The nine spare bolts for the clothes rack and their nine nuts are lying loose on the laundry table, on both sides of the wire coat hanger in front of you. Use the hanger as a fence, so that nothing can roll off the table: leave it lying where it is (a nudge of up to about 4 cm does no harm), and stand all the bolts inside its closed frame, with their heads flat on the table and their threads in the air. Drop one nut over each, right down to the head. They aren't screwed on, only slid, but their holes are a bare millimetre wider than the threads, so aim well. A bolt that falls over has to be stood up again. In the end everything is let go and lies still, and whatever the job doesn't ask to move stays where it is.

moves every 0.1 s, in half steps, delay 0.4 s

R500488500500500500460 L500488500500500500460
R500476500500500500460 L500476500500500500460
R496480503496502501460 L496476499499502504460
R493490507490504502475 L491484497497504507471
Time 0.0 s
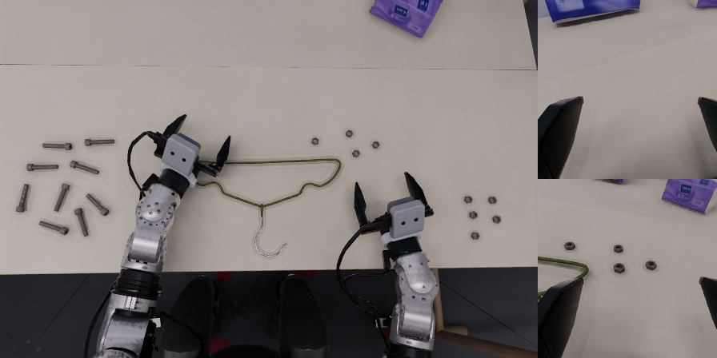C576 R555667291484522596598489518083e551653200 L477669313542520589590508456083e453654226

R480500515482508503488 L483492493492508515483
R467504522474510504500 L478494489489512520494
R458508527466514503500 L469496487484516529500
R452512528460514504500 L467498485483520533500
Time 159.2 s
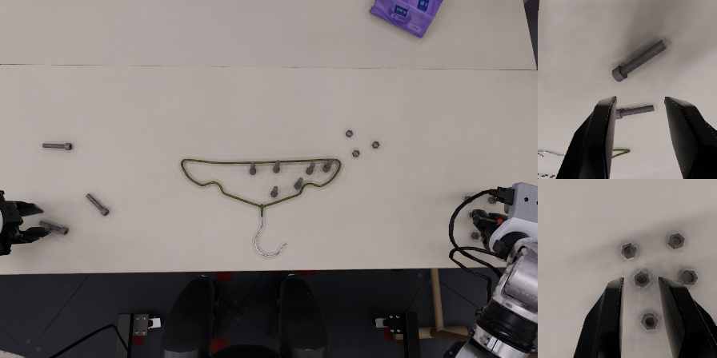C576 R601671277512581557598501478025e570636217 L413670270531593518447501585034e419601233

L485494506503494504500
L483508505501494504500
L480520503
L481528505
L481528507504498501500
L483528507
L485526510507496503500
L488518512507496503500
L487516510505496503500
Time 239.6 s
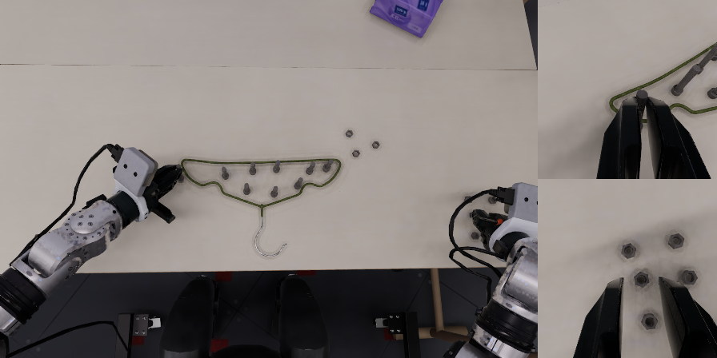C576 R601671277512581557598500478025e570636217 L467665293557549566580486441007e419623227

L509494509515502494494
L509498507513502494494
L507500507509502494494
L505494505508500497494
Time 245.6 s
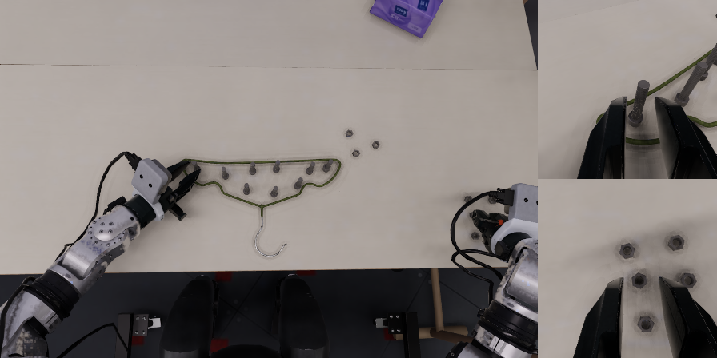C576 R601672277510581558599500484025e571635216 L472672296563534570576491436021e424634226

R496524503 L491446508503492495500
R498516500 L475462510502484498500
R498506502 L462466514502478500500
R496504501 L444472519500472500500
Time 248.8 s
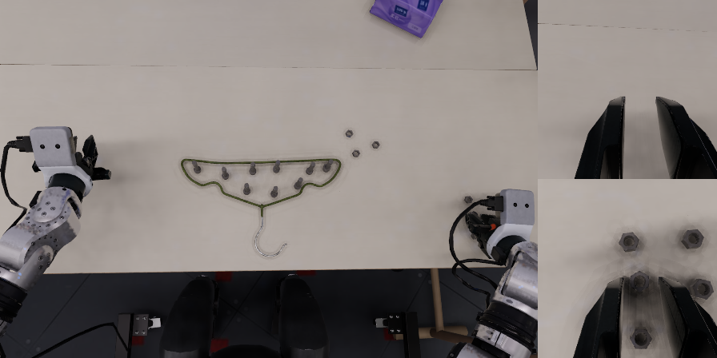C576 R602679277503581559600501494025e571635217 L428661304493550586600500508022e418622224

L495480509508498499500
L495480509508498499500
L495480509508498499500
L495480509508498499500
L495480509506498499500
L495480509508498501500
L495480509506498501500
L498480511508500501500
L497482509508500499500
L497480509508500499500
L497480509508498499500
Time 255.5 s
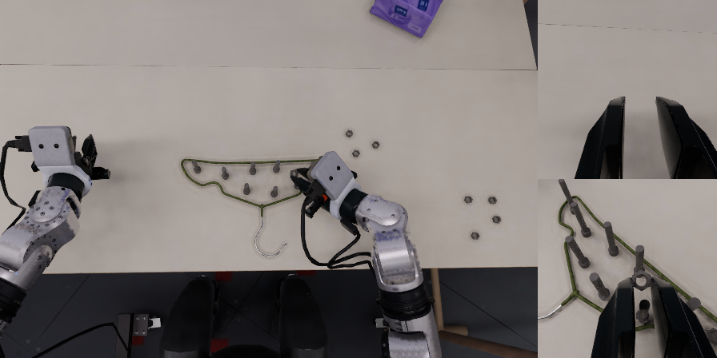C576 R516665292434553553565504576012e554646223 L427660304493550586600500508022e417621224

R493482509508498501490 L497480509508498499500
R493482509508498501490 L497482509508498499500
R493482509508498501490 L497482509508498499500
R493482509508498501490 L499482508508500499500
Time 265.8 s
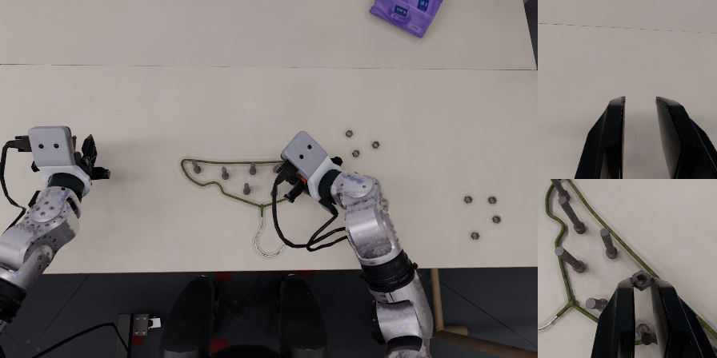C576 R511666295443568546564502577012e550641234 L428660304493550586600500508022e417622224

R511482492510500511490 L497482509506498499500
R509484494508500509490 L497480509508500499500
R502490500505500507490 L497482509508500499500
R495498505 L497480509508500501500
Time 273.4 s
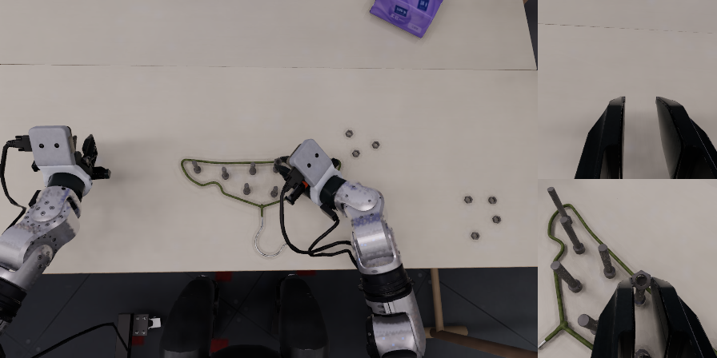C576 R509667298435555553564501577012e549645229 L428660304493550586600500508022e418622224

R505514495473502470490 L495482507506498501500
R505514495478502479490 L495482509508498501500
R505514493486502490490 L497482509508500501500
R505510495495502497490 L497482509508500499500
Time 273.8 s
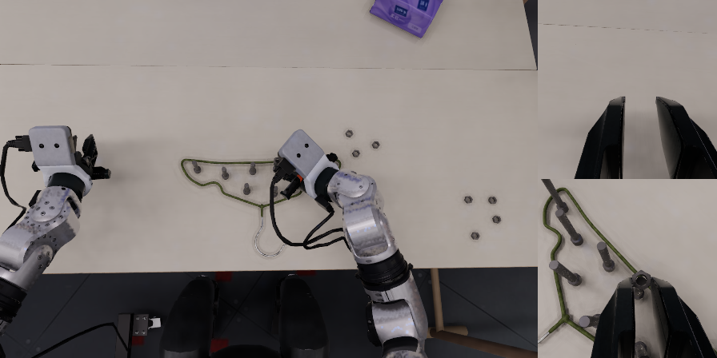C576 R509667298443568547563500577012e548641235 L428660304493550586600500508022e418622224

L497482509506500499500
L495482509506498499500
L495482507506498501500
L495482509508498501500
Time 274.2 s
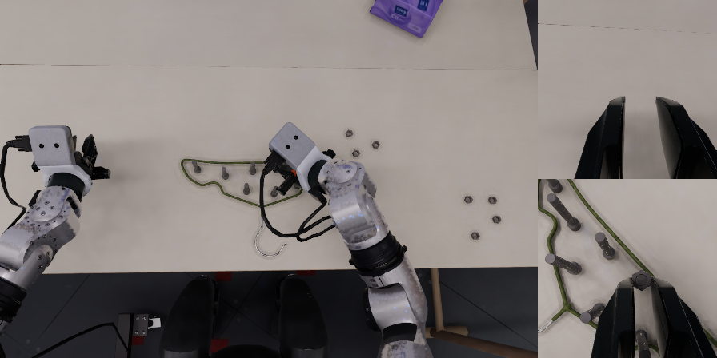C576 R509668297451578539563501577012e547637240 L428660304493550586600500508022e418622224

L495480509508498501500
L497482509508498499500
L497482509508498499500
L497482509508500499500
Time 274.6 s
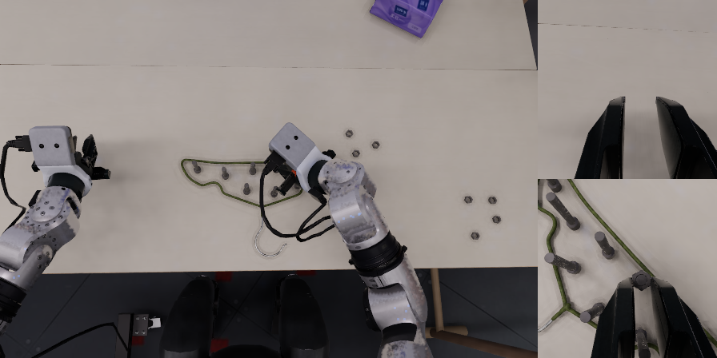C576 R509668297451578540564500577012e547637240 L428660304493550586600500508022e417621224

L497482509506500499500
L497482509506498499500
L495482507506498501500
L495482509508498501500
L497480509508500501500
L497482509508500499500
L497482509508500499500
L497482509508498499500
L495482509506498501500
L495482509506498501500
L497482509506498499500
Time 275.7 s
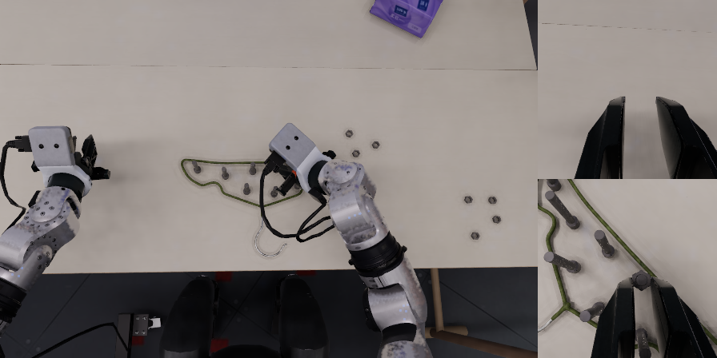C576 R509668297452578540564501577012e547637240 L428660304493550586600500508022e417621224

L497482509506498499500
L497482509508498499500
L497480509508500501500
R500500500500500500514 L497480509508500501500
R500500500500500500514 L497482509508500499500
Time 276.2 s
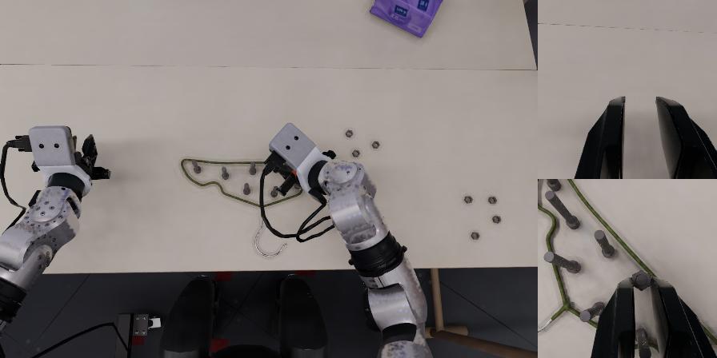C576 R509668297452578540564501577012e547637240 L428660304493551586600500508022e417622224

R500500500500500500511 L497482509508498499500
L497482509508498499500
L495482509506498499500
L497482509506498499500
L497482509506498501500
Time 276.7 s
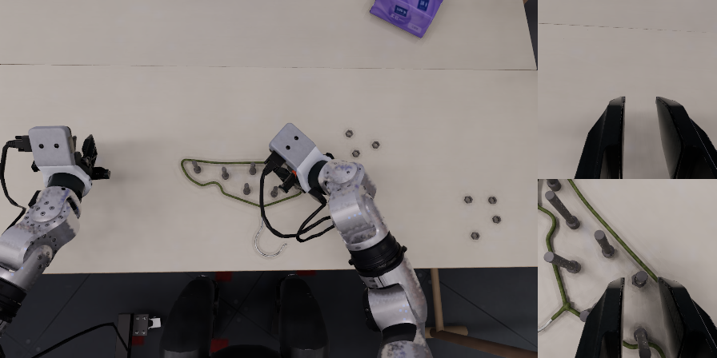C576 R509668297452578540564501577024e547637240 L428660304493550586600500508022e417622224

R500476500 L495480509508500501500
R500452500 L497480509508500501500
R507450503500504500500 L497480509508500499500
R515464504498506500500 L498480511508498499500
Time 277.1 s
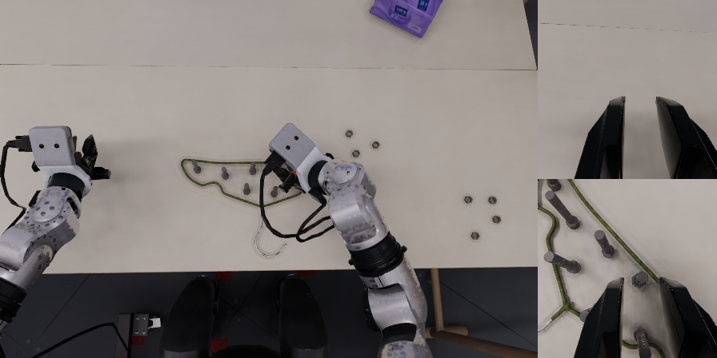C576 R509668297452578540564501577025e547636240 L428660304493551586600500508022e417622224

R529482505496512501500 L498480511508498499500
R542486509498516500500 L497480509508498499500
R555488513498522500500 L497482509508500499500
R565492516498524500500 L497480509508500499500
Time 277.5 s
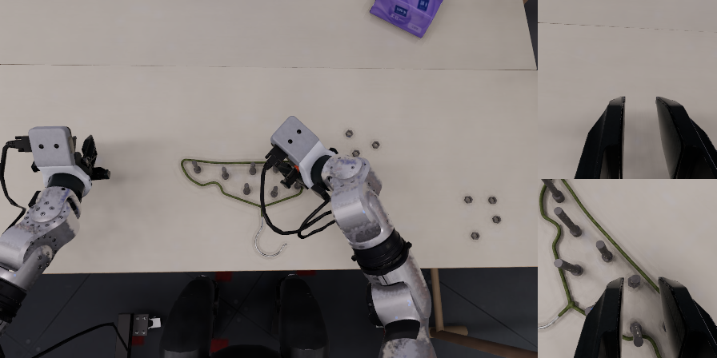C576 R510662298453578541565500576025e547634241 L427661304493551586600500508022e417621224

R574496517498528500500 L497480509508498501500
R576498518498528500500 L495482509506498501500
R576494518498528498500 L497482509506498499500
R578490518496530499500 L499482508508500499500
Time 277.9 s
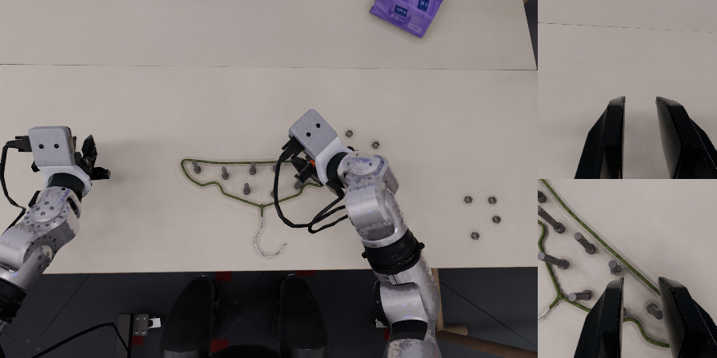C576 R518660299457579544572500569025e550633241 L428660304493551586600500508022e417622224

R578502520498530498500 L497482509508500499500
R574514520498528498500 L498480511508500499500
R553516516500518498500 L498480511508498499500
R542524509500514498500 L495482509506498501500
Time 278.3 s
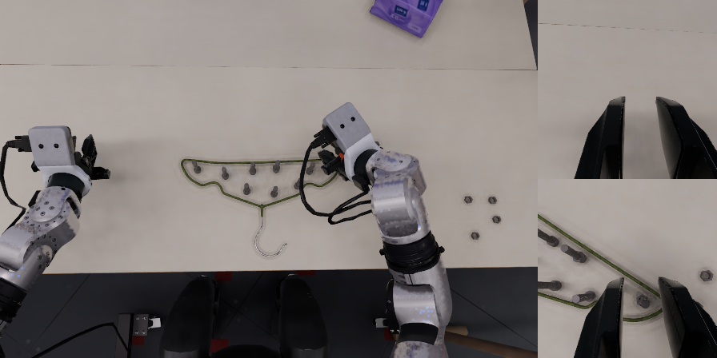C576 R530660302465580549582502557025e553632240 L427660304493551586600500509022e417621224

R536526508500512498500 L497480509508498501500
R532528509500512498500 L497482509508498499500
R526524508500508498500 L497480509508500499500
R519522505502506498500 L499482508508500499500
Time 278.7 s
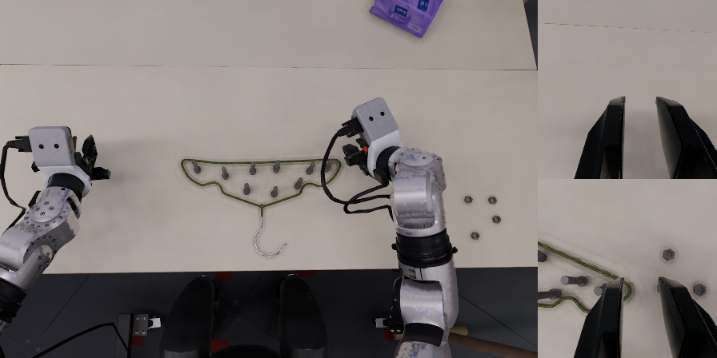C576 R541662305472581552589502545025e554631240 L428660304493550586600499508022e417621224

R515518504 L497482509506500499500
R511516502 L498480511508498499500
R511514504500502498500 L497480509508498499500
R509514503 L497480509508498501500
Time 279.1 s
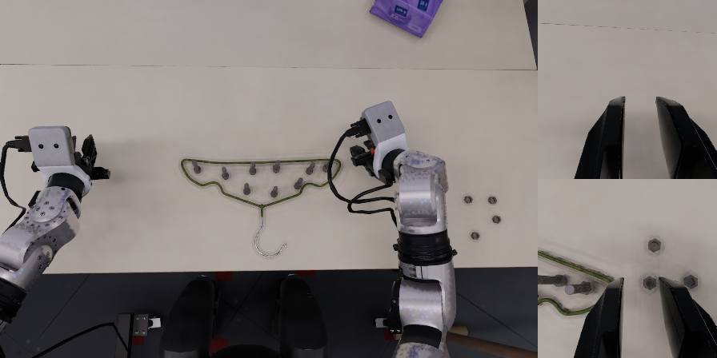C576 R545667305476581553592502539025e554632239 L427660304493550586600500509022e417622224

R509516503 L498480511508500501500
R505506505 L498480511508500499500
R504504501 L498480511508500499500
R504502501 L495480509508498501500
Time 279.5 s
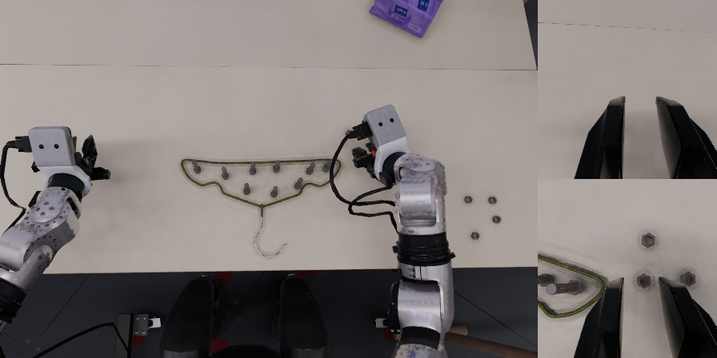C576 R547670306477581553593502538025e554633239 L428661304493551586600499508022e417622224

L495480509508498501500
L497480509508498501500
L497480509506498499500
L497480509508500499500
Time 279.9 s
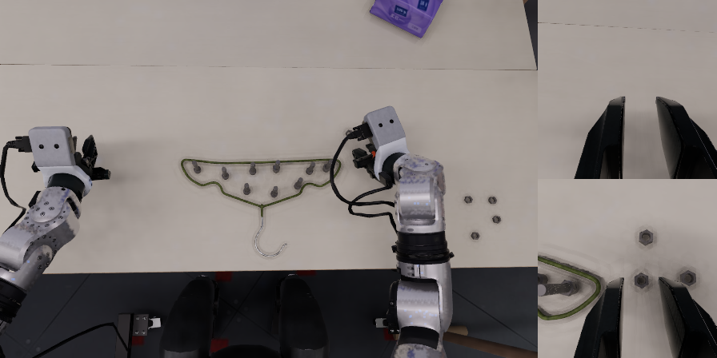C576 R547671306477581554593502537025e554634239 L428661304493551586600499508022e417622224

L500480510508500499500
L498480511508500501500
L498480511508498501500
L498480511508498499500
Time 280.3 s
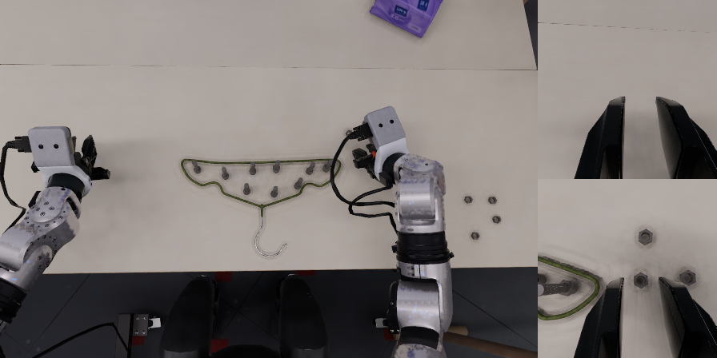C576 R547671306477581554593502537025e554634239 L427661304493551586600500509022e417622224

L498480511508500499500
L497480509508500499500
L497480509508498501500
L495480509506498501500
L498480511508498499500
L500480510508500499500
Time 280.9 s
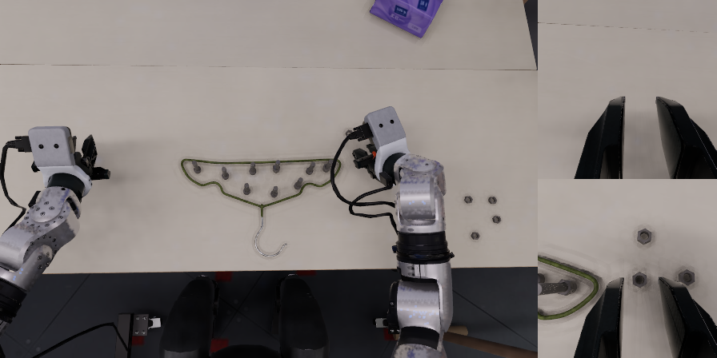C576 R548671306477581554593501537025e554634239 L428660304493550586600499508022e417622224

L500480510508500499500
L497480509508500499500
L497480509508498499500
L497480509508498501500
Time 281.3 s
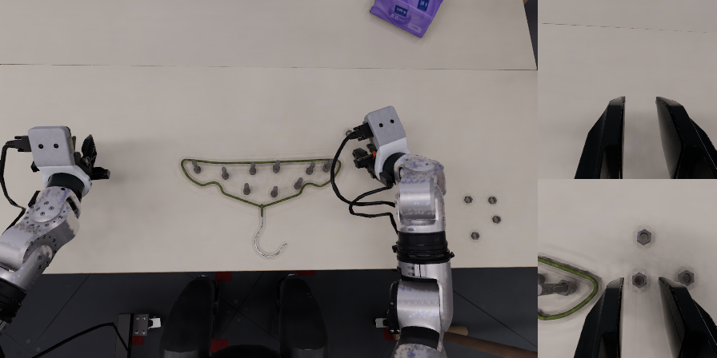C576 R548671306477581554593501537025e554633239 L427660304493551586600500509022e417621224

L498480511508498501500
L500480510508500499500
L500480510508500499500
L499482508508500499500
L497480509506500499500
R500508500 L497480509508500499500
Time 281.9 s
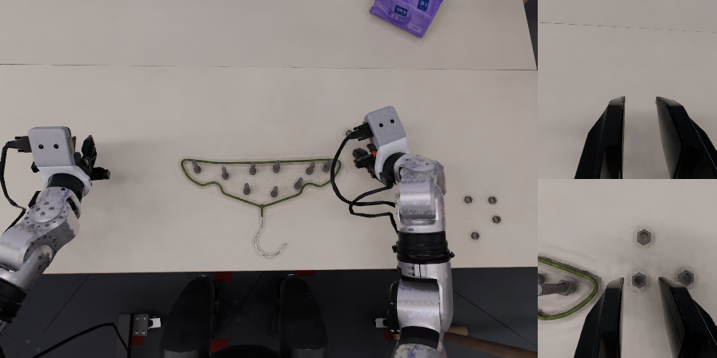C576 R548671306477581554593501537025e554633239 L427660304493551586600500509022e417622224

R500516500500496500500 L497482509506498501500
R498522500500494500500 L497482509508498501500
R498528498500492500500 L497482509508498499500
R497528496 L499482508508500499500
R497528496 L499482508506500499500
R497526496 L499482508506500499500
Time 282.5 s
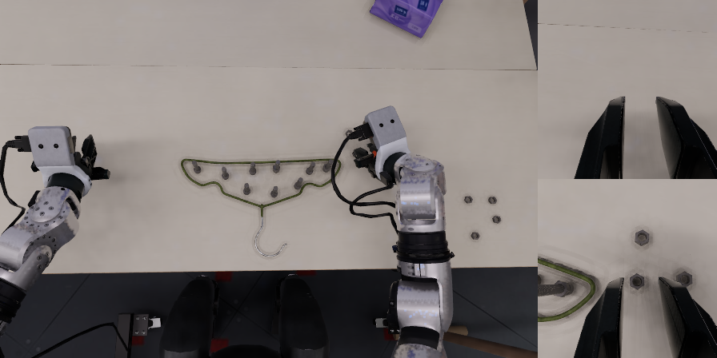C576 R548672307477581554592500538025e554634239 L427660304493550586600500508022e417621224

R497520496 L497482509506498499500
R497520496 L497482509508498499500
R497520496 L498482511508500501500
R497520494 L500480510508500499500
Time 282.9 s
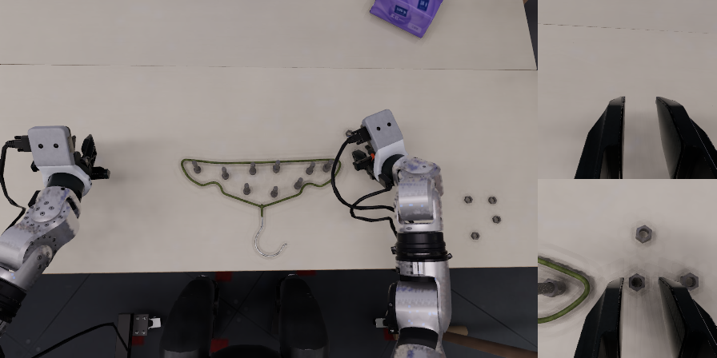C576 R548676307476581554591500541025e554634238 L427660304493550586600500509022e417621224

R497514494 L497482509508500499500
R497510494 L497482509508498499500
R497508496 L497480509508498499500
R497508496 L497482509506498499500
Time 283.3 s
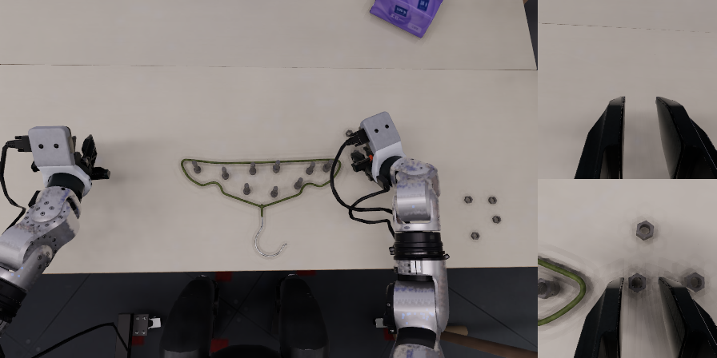C576 R548678307476581554591500541025e553634238 L427660304493551586600500509022e417621224

R497506496 L497482509506498499500
R495504497 L497482509508500501500
R495504497 L497480509508500501500
R495504497 L498480511508500501500
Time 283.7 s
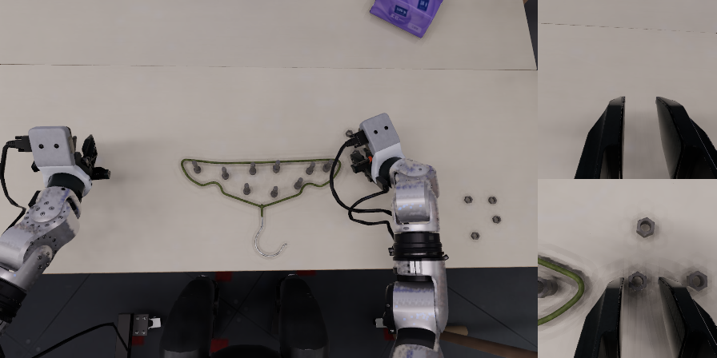C576 R548679307476581554591500541025e553635238 L428660304493550586600500508022e417622224

R495506497 L497482509508498499500
R495506497 L497482509506498499500
R497504496 L497480509508498499500
R499504496 L497482509508500499500
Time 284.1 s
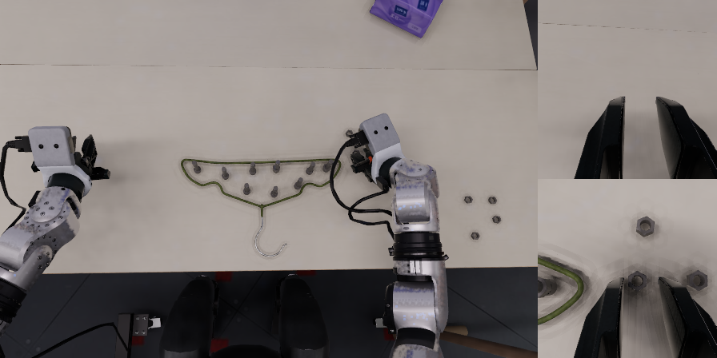C576 R548679307476581554591500541025e553635238 L427660304493550586600500509022e417622224

R500504498 L497480509508500501500
R500504498 L498480511508500501500
R500504498 L497480509506498501500
L497480509506498501500
L497482509506500499500
L500480510508500499500
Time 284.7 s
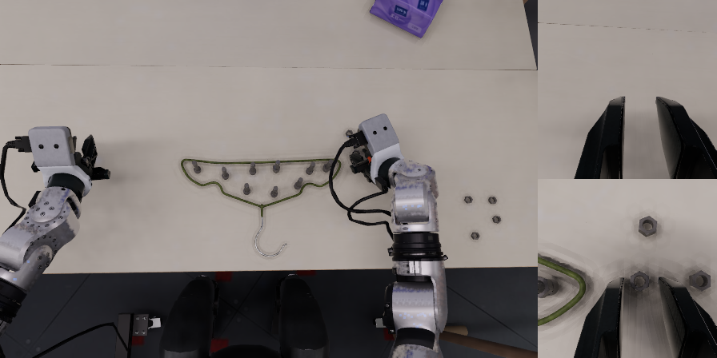C576 R548679306476581554591500541025e553635238 L428660304493550586600499508022e417622224

L498480511508500499500
L495480509508498501500
L497480509508498501500
L497480509508498499500
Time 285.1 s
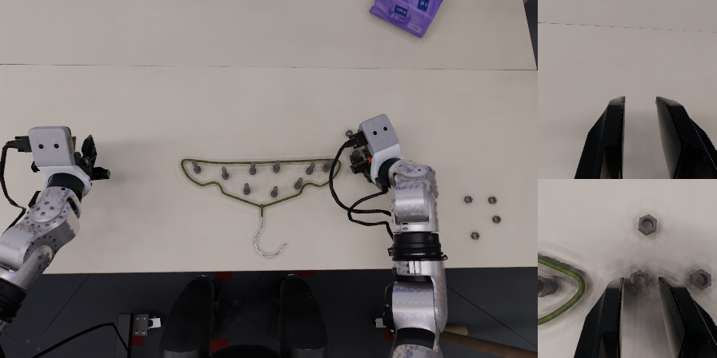C576 R548679306476581553591500541025e553635238 L427660304493551586600500509022e417622224

L498482511508500499500
L500482510508500499500
L497482509508498499500
R500500498498500500476 L497480509508498499500
R500500498498500500476 L497480509508500499500
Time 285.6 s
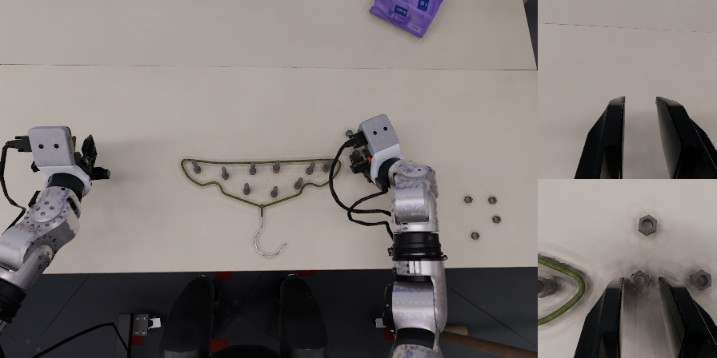C576 R548679306476581554591500541025e553635238 L427660304493551586600500509022e417621224

R500502498498500500489 L497482509506500499500
R500500498498500500489 L497480509508498501500
R500500498498500500489 L495480509508498501500
R498480498 L498480511508498499500
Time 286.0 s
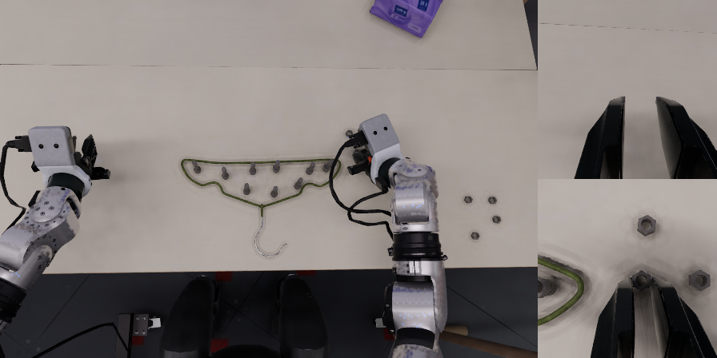C576 R548679306476581554591500541012e553635238 L427660304493550586600500508022e417621224

R498460498 L500482510508500499500
R495444497504498501490 L500482510508500499500
R491436495509496503490 L497480509508500499500
R479434485511492506490 L497482509508498499500
R472436474512492510490 L497480509508498501500
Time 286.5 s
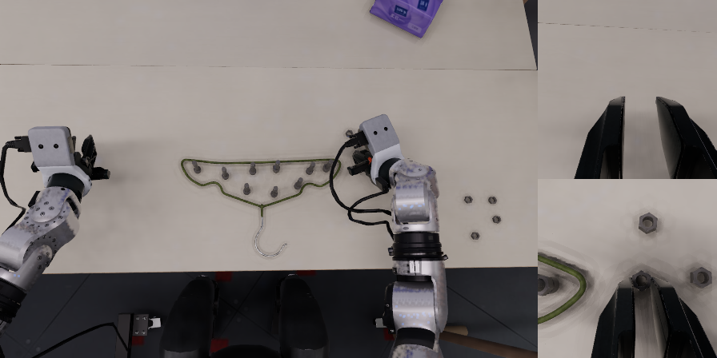C576 R548678306476582552591501540012e553635238 L427660304493550586600500509022e417621224

R462434466518488511490 L497480509508498501500
R455432461523486515490 L498480511508500501500
R453446459525484514490 L498480511508500499500
R455460459525486516490 L498480511506500499500
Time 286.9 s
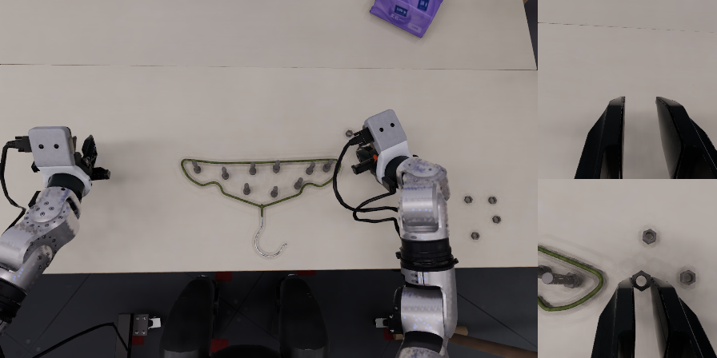C576 R546669304474579555590500543012e556635236 L428661304493551586600499508022e417622224

R455480459523486515490 L497480509506498501500
R453490459525484516490 L497480509506498501500
R453494461527484514490 L497480509508500501500
R458492464524486512490 L500482510508500499500
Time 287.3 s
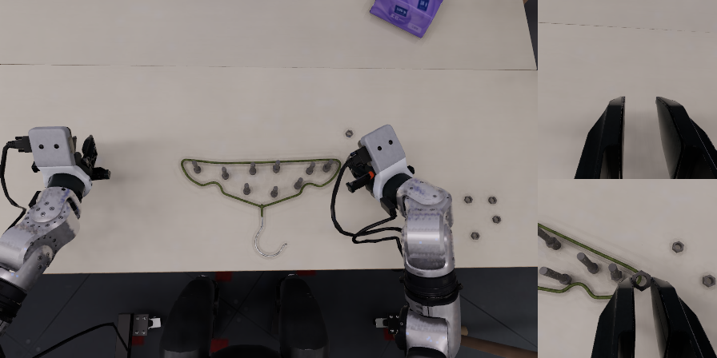C576 R539661297463570561587502550012e558640229 L428661304493550586600499508022e417622224

R468488477520488509490 L499482508508500499500
R474490480515490508490 L497482509508498499500
R476494479513492508490 L497480509508498499500
R476498479511492508490 L497482509508498499500
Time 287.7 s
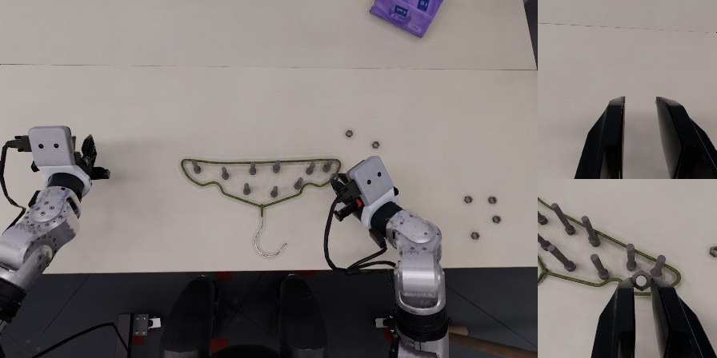C576 R532661289453559565582503557012e557647219 L427660304493551586600500509022e417621224

R481498485509494507490 L497482509508500499500
R484500486509494505490 L497482509508500499500
R488502490505496503490 L497482509506500499500
R488504498 L495482509506498501500
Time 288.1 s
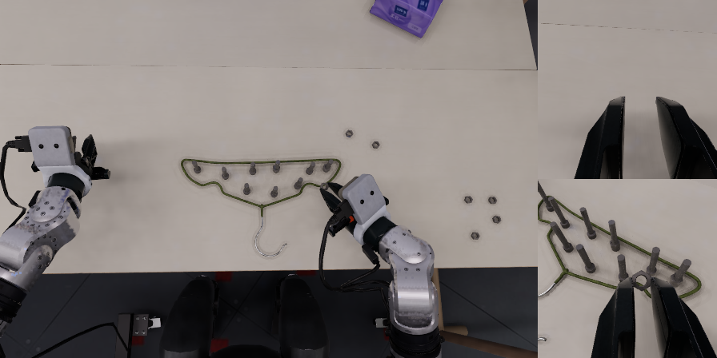C576 R528661285447552567579502561012e555650212 L427660304493550586600500509022e417622224

R486506504 L495482509506498501500
R485510506 L495480509508498501500
R488510504 L497482509508498499500
R492506501 L497482509508498499500
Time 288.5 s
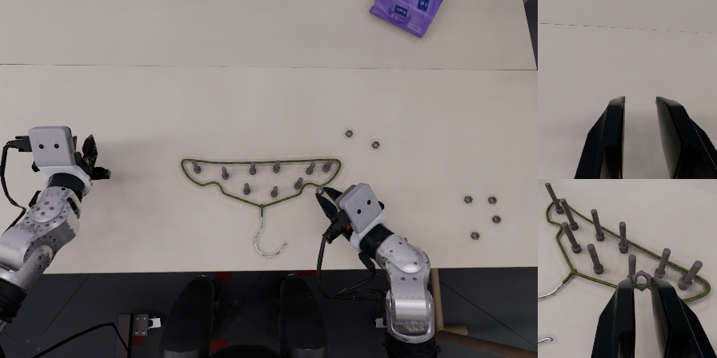C576 R526661283445548568578500563012e554651209 L428660304493550586600499508022e417622224

R496502499 L497482509506498499500
R496502499 L497482509506500499500
R496502499 L497482509506500499500
R496502499 L497480509508500501500
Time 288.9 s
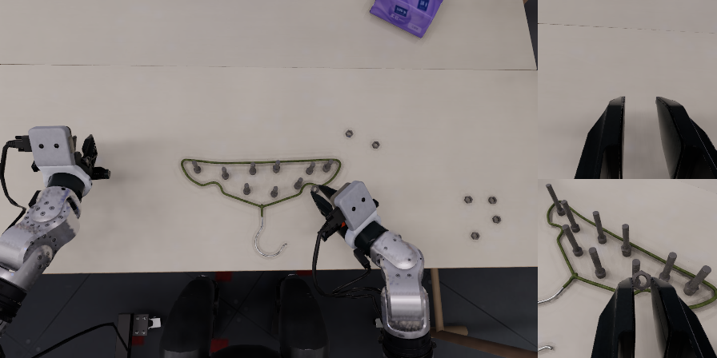C576 R524662284444547568578501563012e553651210 L428660304493550586600500508022e417622224

R496500499 L495482509508498501500
R496500499 L495482509508498501500
L497482509508498499500
L497482509506498499500
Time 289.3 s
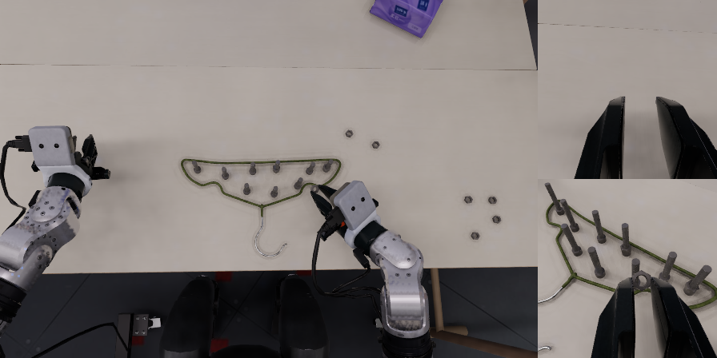C576 R524662284444547568578501563012e553651210 L428660304493550586600500508022e417621224

L497482509506500499500
L497482509506500499500
L497482509508500501500
L495482509508498501500
L495482509508498501500
L497482509506498499500
L497482509506498499500
L497482509506498499500
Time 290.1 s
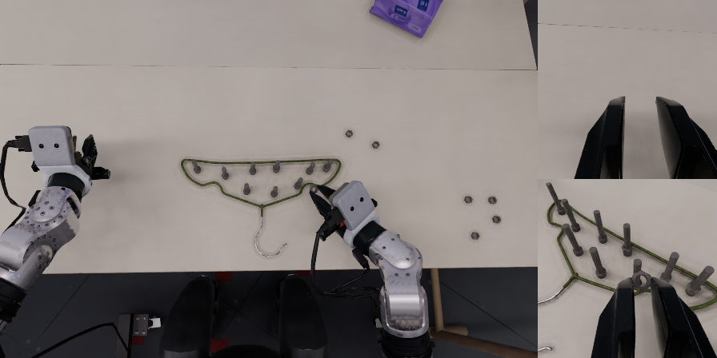C576 R524663284444547568577501563012e553651210 L428660304493550586600500508022e417621224

L497482509508500501500
L497482509508500501500
L497482509508500499500
L497482509508498499500
L497482509506498499500
L495482509506498499500
L497482509506498499500
L497482509508500501500
R493504505 L497480509508500501500
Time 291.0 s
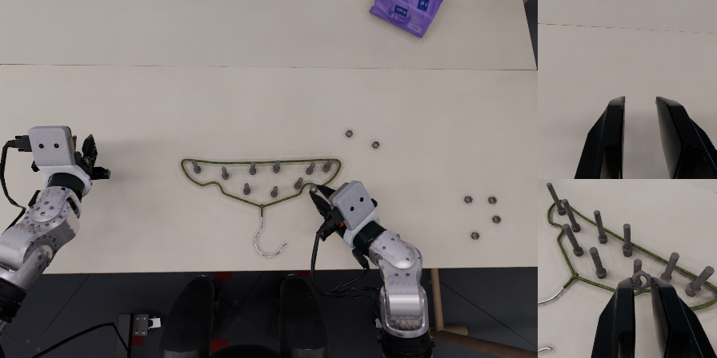C576 R524662284444547568577501563012e553651210 L428660304493550586600500508022e417621224

R488506512 L497480509508500501500
R486508516 L497482509506498499500
R492510513 L495482509508498499500
R494510511 L497482509508498499500
R494510511 L497482509508500501500
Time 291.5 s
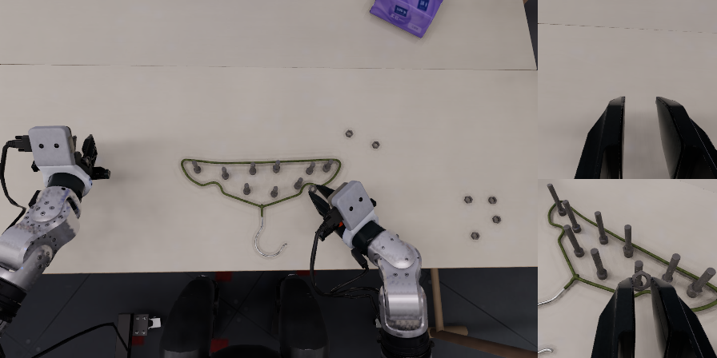C576 R523663285443547568577501563012e553651210 L428660304493550586600500508022e417621224

R494510511 L497482509506498499500
R495510509 L497482509506498499500
R495508509 L497484509506498499500
R497504507 L497482509508500501500
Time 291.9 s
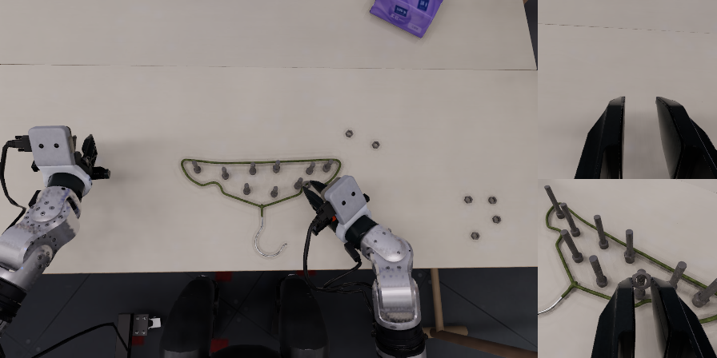C576 R521664287443547568577502563012e551651212 L428660304493550586600500508022e417621224

R499502504 L497482509508500501500
L497482509508500499500
L497482509506498499500
L495482509506498499500
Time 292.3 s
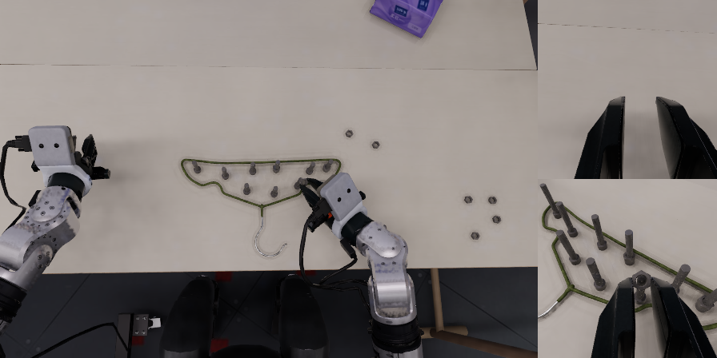C576 R520665288443547568577502563012e551652213 L428660304493550586600500508022e418622224

L495482509506498501500
L495482509508500501500
L495482509508500501500
L497482509508498499500
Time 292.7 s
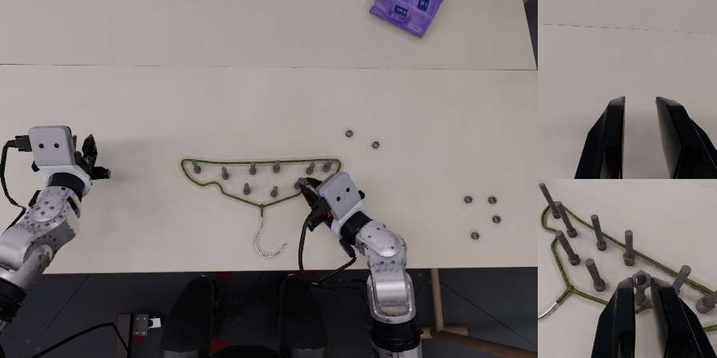C576 R520665288444547568577501563012e550652213 L428660304493550586600500508022e417622224

L495482509506498501500
L495482509506498501500
L497482509506498499500
L497482507506498499500
L497482509508500499500
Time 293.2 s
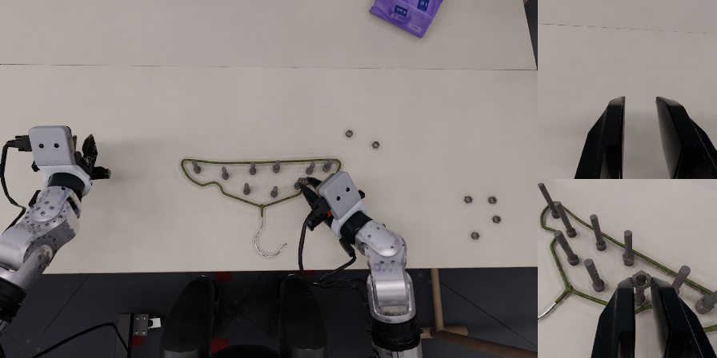C576 R520665289444547568577501563012e550652213 L428660304493550586600500508022e417622224

L497482509508500501500
L497482509508500501500
L495482509508498499500
L497482509506498499500
L497482509506498499500
L497484507506498499500
